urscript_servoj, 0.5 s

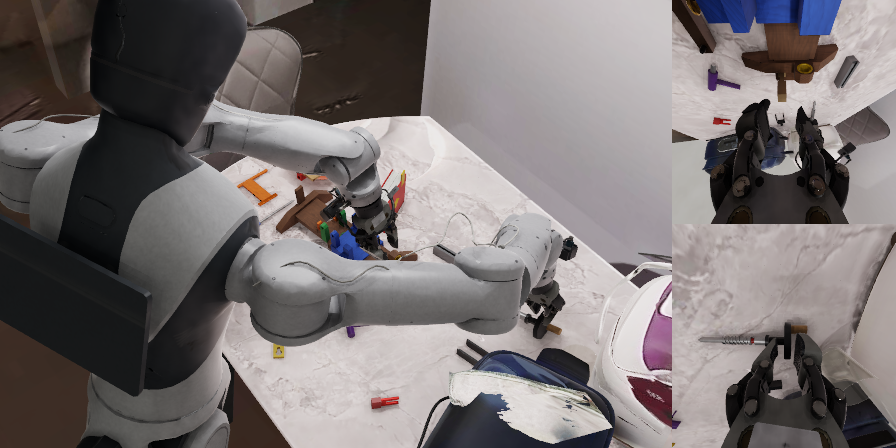R joints 2 -35 -26 -62 10 19 46, 499 -511 56, 23 -21 -95, -16 -97 17, 23. L joints 4 -103 8 -50 -151 37 47, 435 -182 123, 6 -33 -94, 95 -26 15, 32. Camera -613 -669 1398, 60 35 -72, 50 -87 0
servoj([0.0329, -0.6026, -0.4598, -1.0829, 0.1784, 0.3230, 0.7965]) # right
rq_move(205) # right
servoj([0.0693, -1.7918, 0.1474, -0.8698, -2.6347, 0.6462, 0.8203]) # left
rq_move(188) # left

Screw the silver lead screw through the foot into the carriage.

servoj([-0.0023, -0.6328, -0.4561, -1.0234, 0.1919, 0.2957, 0.7768]) # right
rq_move(202) # right
rq_move(187) # left
